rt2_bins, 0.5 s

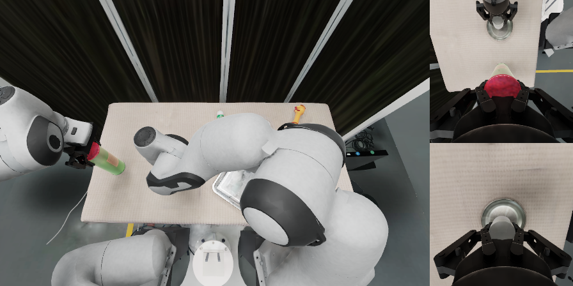R 327 224 57, 0 1 -100, -100 2 0, 47. L 311 447 251, 0 0 -100, -100 0 0, 66. Camera 103 6 882, 40 2 -92, 5 -100 0

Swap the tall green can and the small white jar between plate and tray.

0 128 128 128 128 128 128 231 128 128 128 128 128 128 177
